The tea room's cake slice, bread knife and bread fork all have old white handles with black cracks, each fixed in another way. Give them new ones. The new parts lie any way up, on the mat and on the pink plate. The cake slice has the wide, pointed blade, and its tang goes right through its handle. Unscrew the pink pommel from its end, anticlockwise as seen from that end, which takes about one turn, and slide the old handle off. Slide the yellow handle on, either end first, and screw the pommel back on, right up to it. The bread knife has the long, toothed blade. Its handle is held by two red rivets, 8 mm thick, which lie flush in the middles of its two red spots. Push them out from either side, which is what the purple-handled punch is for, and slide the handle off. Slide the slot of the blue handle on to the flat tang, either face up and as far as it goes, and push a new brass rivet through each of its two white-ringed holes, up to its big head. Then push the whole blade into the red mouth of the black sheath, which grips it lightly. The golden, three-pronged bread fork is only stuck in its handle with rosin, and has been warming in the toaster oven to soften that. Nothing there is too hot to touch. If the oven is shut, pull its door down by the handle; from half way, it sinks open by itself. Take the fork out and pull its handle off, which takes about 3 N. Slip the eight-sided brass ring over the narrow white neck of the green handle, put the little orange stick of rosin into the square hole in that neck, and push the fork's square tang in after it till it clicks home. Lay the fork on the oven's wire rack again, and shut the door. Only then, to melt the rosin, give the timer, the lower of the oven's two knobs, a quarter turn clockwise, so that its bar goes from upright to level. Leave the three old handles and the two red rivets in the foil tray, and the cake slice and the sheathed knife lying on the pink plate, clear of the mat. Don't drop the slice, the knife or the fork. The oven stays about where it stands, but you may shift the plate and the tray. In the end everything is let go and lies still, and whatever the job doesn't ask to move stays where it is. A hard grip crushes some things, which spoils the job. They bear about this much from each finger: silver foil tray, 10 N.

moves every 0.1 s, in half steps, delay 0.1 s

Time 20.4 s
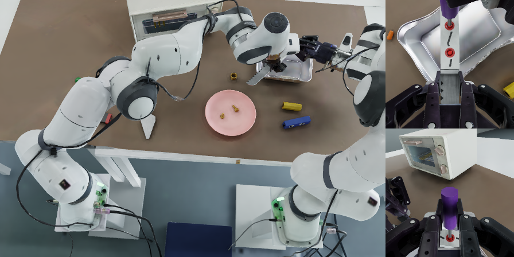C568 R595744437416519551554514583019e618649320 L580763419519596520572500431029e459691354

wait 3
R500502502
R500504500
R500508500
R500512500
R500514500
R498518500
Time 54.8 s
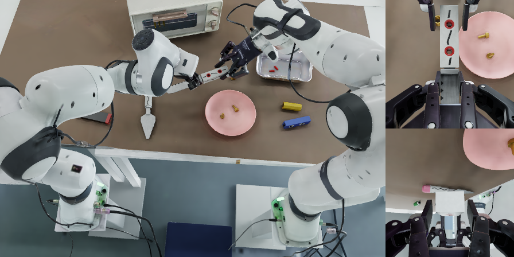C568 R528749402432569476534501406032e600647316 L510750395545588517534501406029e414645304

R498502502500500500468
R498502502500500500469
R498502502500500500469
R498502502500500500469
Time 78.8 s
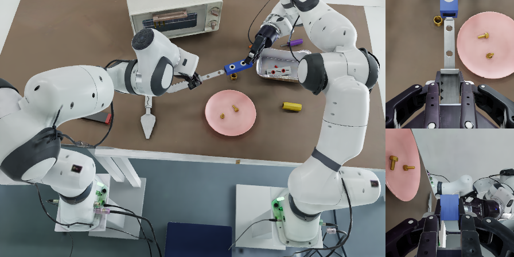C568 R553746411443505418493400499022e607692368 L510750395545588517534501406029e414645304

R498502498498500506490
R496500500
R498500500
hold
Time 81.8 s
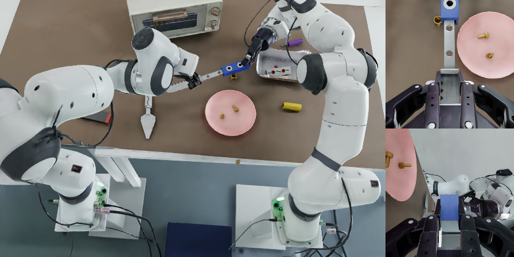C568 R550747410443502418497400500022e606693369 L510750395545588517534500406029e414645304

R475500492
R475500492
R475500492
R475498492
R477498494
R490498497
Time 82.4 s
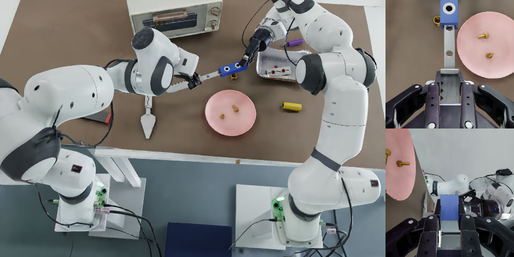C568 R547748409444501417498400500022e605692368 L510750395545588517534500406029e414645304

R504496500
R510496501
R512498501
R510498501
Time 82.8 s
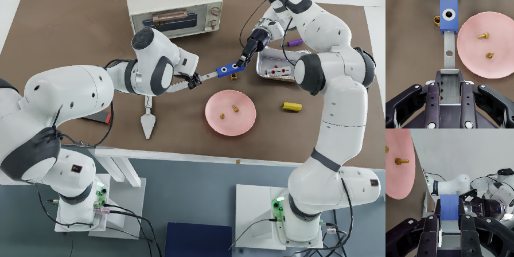C568 R546747408443503418497400499022e604691368 L510750396545588517534501406029e414645304

R508500501
R506502502
R504502500
hold
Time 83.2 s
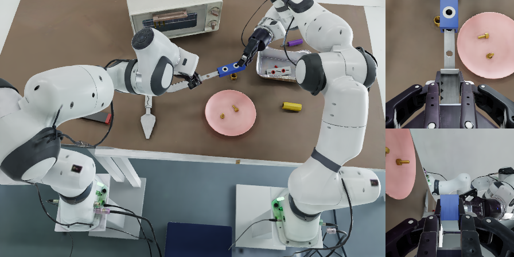C568 R547747409443503418496400499022e605690368 L510750396545588517534501406029e414645304

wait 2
R498502498
R496502498
R485502493
R473502490
R461502485
R451502481
R442502480
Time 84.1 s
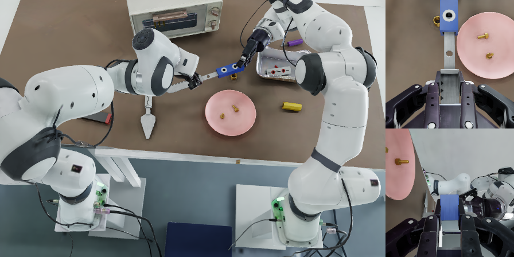C568 R545748407443502418496400500022e604690367 L510750395545588517534501406029e414645304

R440500480
R453498485
R457496487 L500496502
R461496489 L500496504
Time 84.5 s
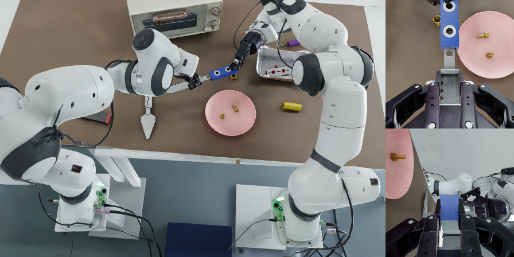C568 R539748405444503417496400499022e601689367 L510750395545588516534500406029e414645304

R463496489 L500496504
R467496490 L500496502
R469496490 L500496502
R467496490 L500496502
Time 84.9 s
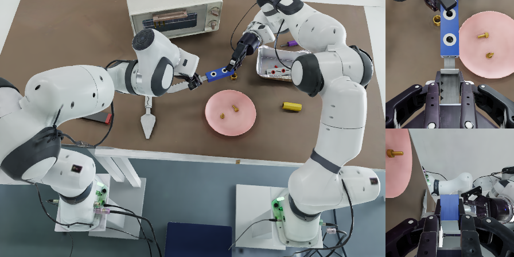C568 R536748404444503417496400499022e600688366 L510750395545588517534501406029e414645304

R465496490
R465496490
R467496490
R467496490
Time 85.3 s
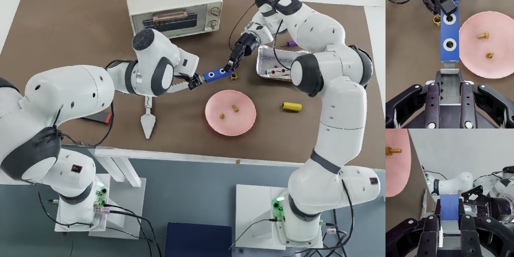C568 R534748403444503417496400499022e600687366 L510750395545588517534501406029e414645304

R473496492
R475496494
R479496493
R480496495
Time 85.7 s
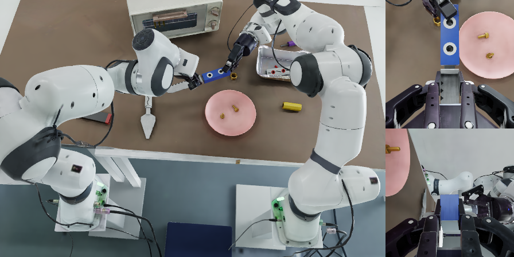C568 R533748403444503417496400499022e599687365 L510750395545588517534501406029e414645304

R482496495
R482496495
R482498495
R486498495
R490498497
R492496499
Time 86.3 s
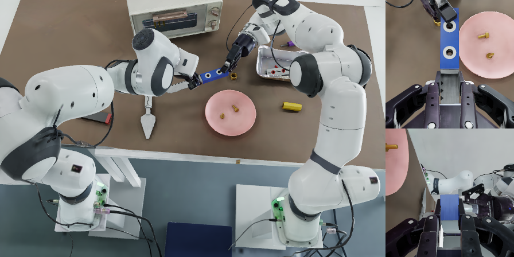C568 R531748402443503418495400499022e599687365 L510750395545588517534501406029e414645304

R492496499
R494498498
R494498498
R494498498
R494498498
R494498498
R494498498
R494498498
R494498498
R494498498500502502518
R494498498500502502518
R494498498500500502518
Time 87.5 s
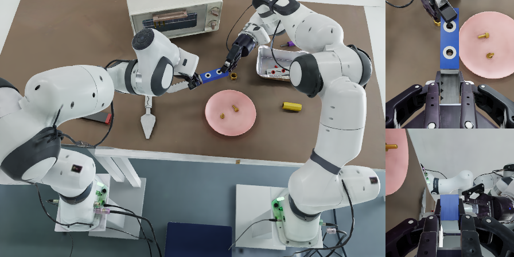C568 R531748402443503418496400500029e598686365 L510750396545588517534501406029e414645304

R496500498500500500511
R504504504 L496506498
R509504507 L494508496
R511504507 L494508496
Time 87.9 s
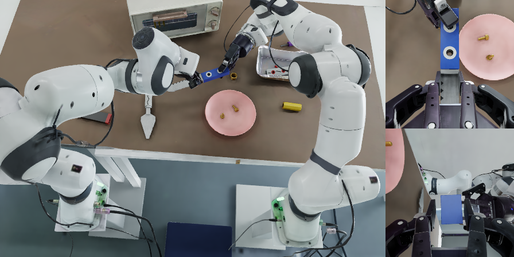C568 R529748401443502418496400500040e598686365 L511749396546587517534501406029e414645304

R511502507 L496508496
R510502505 L496508496
R508502503 L496506496
R504502502 L498504498
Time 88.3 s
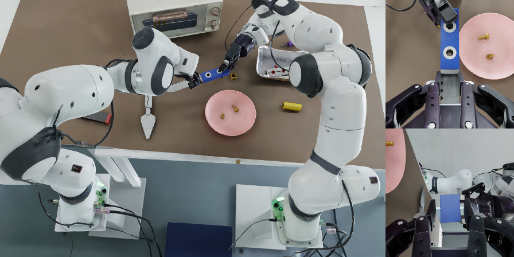C568 R530748402442502418496400500040e598686365 L510750396545588517534501406029e414645304

R506502504
R507502508
R518500525
R529500540
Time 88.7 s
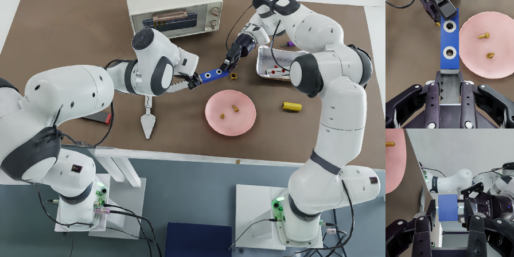C568 R531748403442503419496400500040e599686365 L510750396545588517534501406029e414645304

R538500555
R545502563
R538508553498494502500
R527514540496494502500
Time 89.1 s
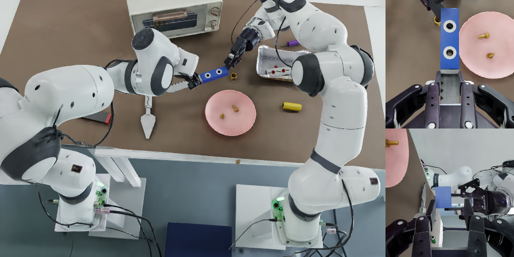C568 R536746410440505420495400498040e601689366 L510750396545588517534501406029e414645304

R516516525496492502500 L500504494
R507514514496492502500 L499508488
R503510508496492500500 L492528478500504500490
R502506506496492500500 L488546469500506502490
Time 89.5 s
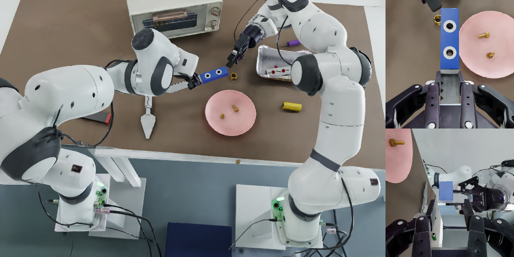C568 R538747412440504420496400498040e602693368 L509751395544588516534500406029e414645304

R502506504496494500500 L485566487500508502490
R500506504498494502500 L483578509500508502490
R500508504 L489566521500506500490
R498506504 L495564544498506500490
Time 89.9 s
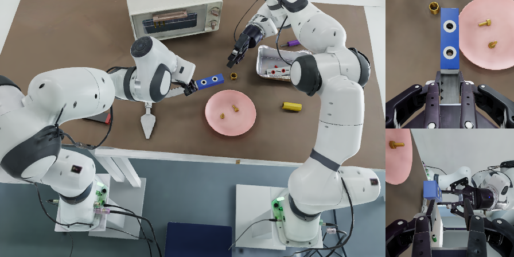C568 R538748412442502419496400500040e602695369 L505761395542589516531502405029e415645309

R498502504 L500560560498508498490
R498498504 L504548562498508498490
R498496502 L509550564498508498490
R500496500 L510548557500506500490
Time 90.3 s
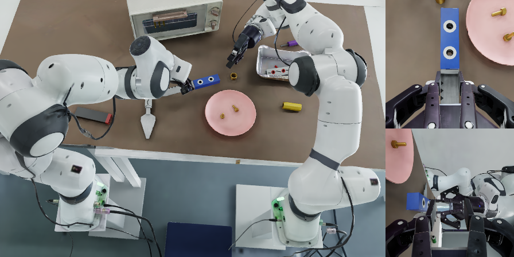C568 R538748413443502418497400499040e602697370 L503767401542590514529501404029e416646318

L511544547
R502500496 L513542535
R502500496 L512538525
R502500496 L509534519
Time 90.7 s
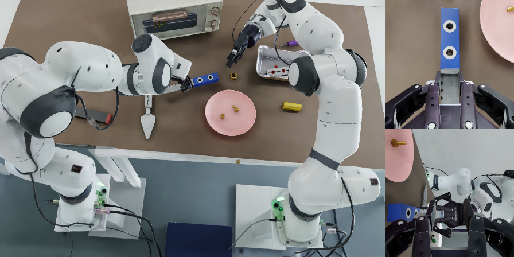C568 R538748413443503418497400499040e602697370 L503773405542590513529501404029e418648327

R502500496 L509530515
R502500496 L509520513
R502500496 L509518513
R500498496 L511518511
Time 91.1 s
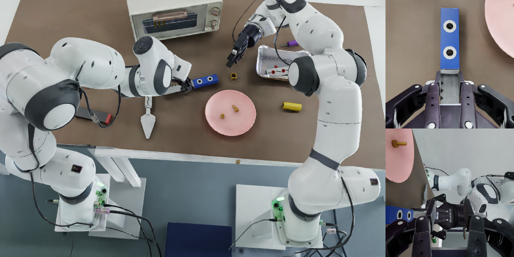C568 R538748413443503418496400499040e602697370 L503777406542590513528501404029e419649330

L511522511
L511520509
L511516509
L513514509
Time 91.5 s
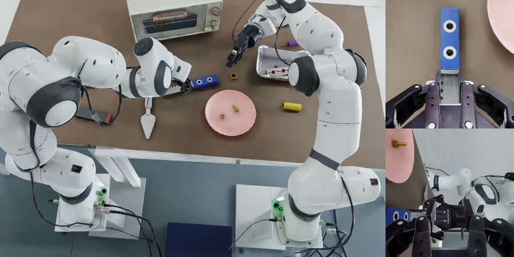C568 R538748413443503418496400499040e602697370 L503779406541590513528501404029e419649332

L513508509
L513506509
L513506507
L511504507
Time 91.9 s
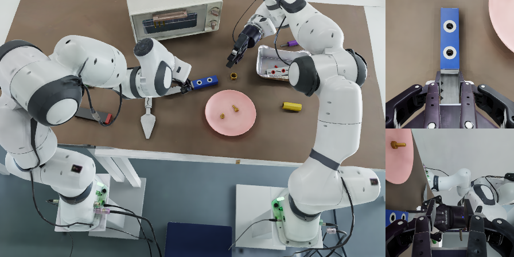C568 R538747413443503418496400499040e602696370 L503779406542590513528501404029e419650333

L510504505500504498514
R500504502 L508504503500502498514
R500504502 L506502502500502498514
R500504504 L502502500500500498507
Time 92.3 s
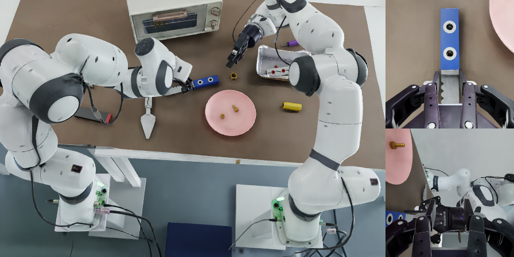C568 R538747412443503418496400499040e602696370 L505780407543590513526502404043e419650335

R500504504
R500504502 L496502496
L498500496
L498500496
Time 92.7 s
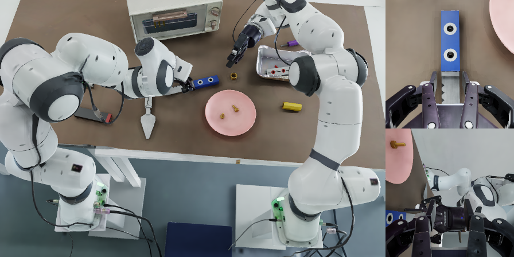C568 R538747413443503418496400499040e602696370 L505780408543589513527501404043e419651335

L498500496
L496500498
L496500498
L496500498
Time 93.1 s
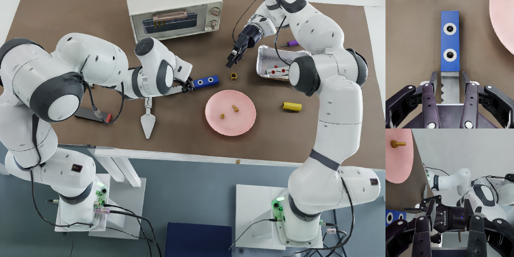C568 R538748413443503418496400499040e602696370 L505780407543589513527501404043e419651335

L496500498
L496500498
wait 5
R500500500502500502485 L498492500
R502502498506500502485 L496488498
R504504494517500507486 L490468497
R503504490527502512500 L484450495
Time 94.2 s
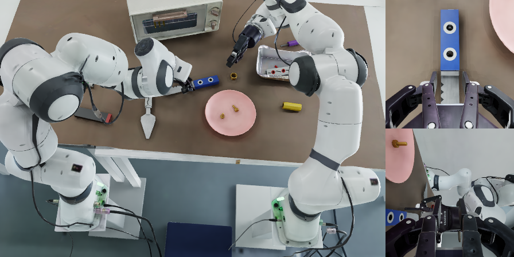C568 R538749413443504418498400496025e602695369 L505780408543589513527501404043e419650334

R503502482537502517500 L479436491
R504498476543502519500 L475428486
R506494471545502519500 L477438486
R506494468547500519500 L479454485
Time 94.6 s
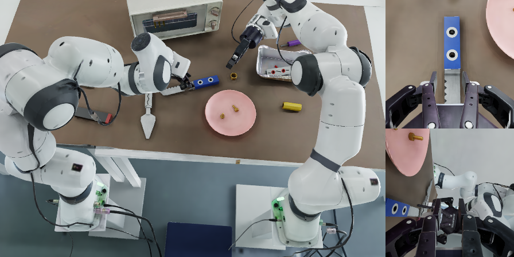C568 R539751412441515420508403476026e602689366 L503771408544589514526502404043e418648328

R506496468549500519500 L483472487
R504498466550498520500 L489486489
R504500466550496520500 L491494491
R503500464549494519500 L495496492
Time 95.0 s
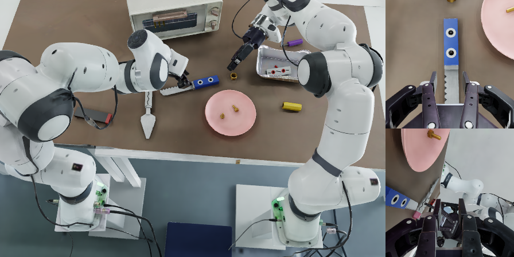C568 R540752409440528425519414453026e602678360 L501768407543589514526503403043e416647323

R502502466549492517500 L496496494
R502500466549492517500 L496494494
R500500466549490517500 L498494496
R500500466551488516500 L498494498
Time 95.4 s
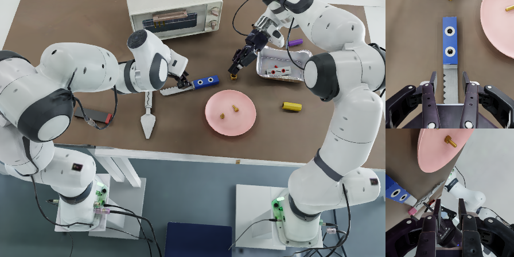C568 R541753405439540431530431434026e602669352 L501769406543589513526502403043e416646323

R500500466551486514500 L500494498
R498500466551486512500 L502496498
R498500466551484512500
R498500466551482512500
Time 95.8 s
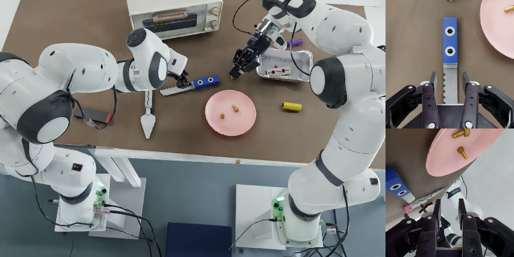C568 R542755402440552439540453421026e602661344 L501768406543589513527501404043e416646322

R498500468549480511500
R498500468549480511500
R498500470549480509500
R500500470549478509500
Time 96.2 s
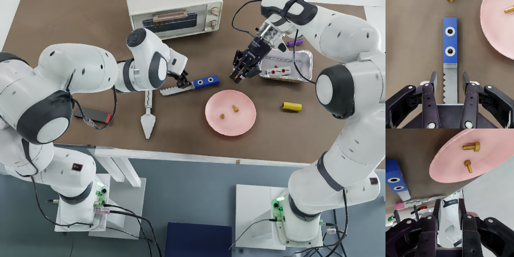C568 R543757399443562447551476417026e601655334 L501768406543589513527501404043e416646322

R500498470549476507500
R500498470549476507500
R500498472548474505500
R500498472548474503500
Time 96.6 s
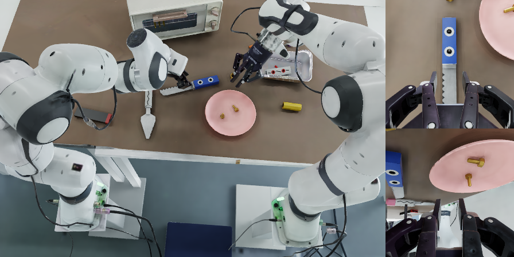C568 R544758396446572456562499422026e601650325 L501768406543589513527501404043e416646322

R500498472548474503500
R500496472548472503500
R500496472546470501500
R500496472546470499500
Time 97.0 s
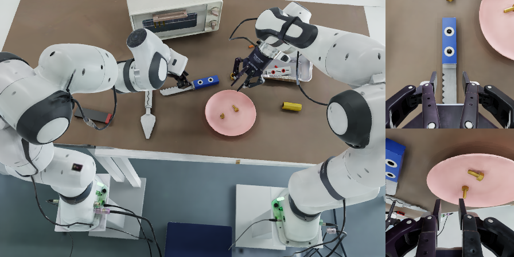C568 R545760393450580466573518434026e601647315 L501768406543589513527501404043e416646322

R500496472546470497500
R500496474546470497500
R500494472544468495500
R500494474544468495500
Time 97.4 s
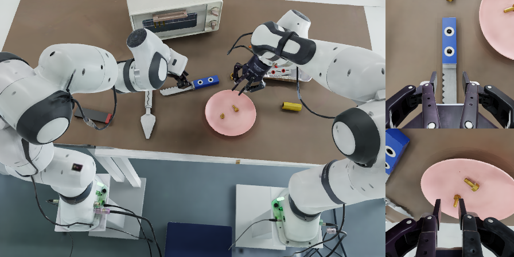C568 R546762389456587477583529453026e601645305 L501768406543589513527501404043e416646322

R500492474544468493500
R500494474542466493500
R502494474541466491500
R502492474541466491500
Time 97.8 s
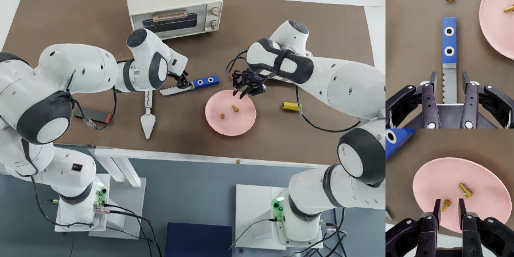C568 R547764386463592488591534476026e601644295 L501768406543589513527501404043e416646322

R500492476539466489500
R500492476539466487500
R500492476537464487500
R500492476537464485500
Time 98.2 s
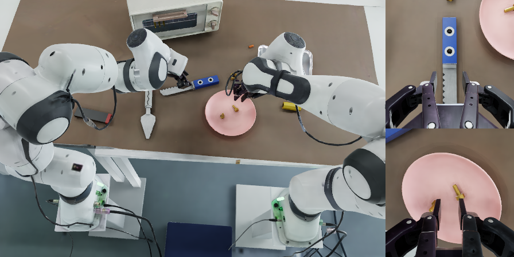C568 R548765384470595500595530501026e602644287 L501768406543589513527501404043e416646322

R500490476537464485500
R500490476537464483500
R497486480527476488500
R497486482523478488500
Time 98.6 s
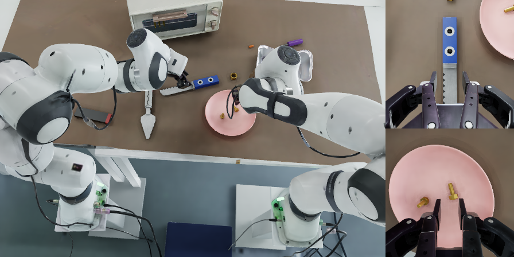C568 R549766381477597511595520524026e603645280 L501768406543589513527501404043e416646322

R499486484523476488500
R497486488521480490500
R497488486523478488500
R497488484523476486500
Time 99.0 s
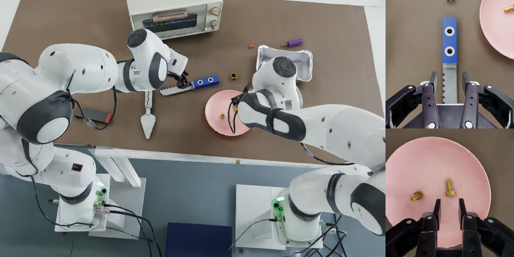C568 R550767379482597518592510537026e603646275 L501768406543589513527501404043e416646322

R495488486519480489500
R493486488516486493500
R494482494512494497500
R492482499508498499500
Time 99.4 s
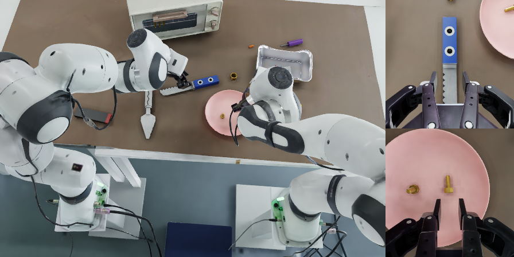C568 R551768377486596523589502546026e603647271 L501768406543589513527501404043e416646322

R490482501
R490482501
R490482501
R490484501
